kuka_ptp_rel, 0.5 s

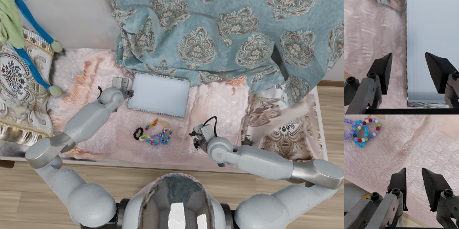R joints -14 33 -51 130 107 -37 60, 345 -99 176, 36 20 -91, 48 -88 0, 22. L joints 14 -42 38 -83 -87 37 -30, 610 279 103, 52 -6 -85, -12 -99 -1, 45. Camera 53 13 1345, 33 1 -94, 5 -100 0

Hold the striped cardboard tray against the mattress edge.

R: PTP_REL {A1 0.06, A2 -0.10, A3 -0.09, A4 0.00, A5 0.06, A6 0.05, A7 -0.04}
R: GRIP(20.9)
L: PTP_REL {A1 -0.69, A2 -5.03, A3 2.13, A4 9.19, A5 4.08, A6 -1.97, A7 5.38}
L: GRIP(22.1)
